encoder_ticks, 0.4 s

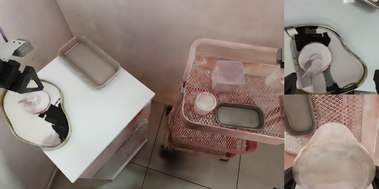R joints -29 134 110 -65 -4 -105, 404 -518 38, 5 6 -100, 97 -24 3, 87. L joints 4 97 73 -62 16 21, 319 283 123, 8 -27 -96, -32 -92 23, 89. Camera 83 -38 607, 40 1 -92, 2 -100 -1
1719,3576,3294,1313,1999,854,87,2088,3153,2884,1337,2232,2285,89

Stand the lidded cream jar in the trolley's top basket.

1715,3654,3280,1395,2066,786,72,2039,3201,2829,1395,2046,2215,90
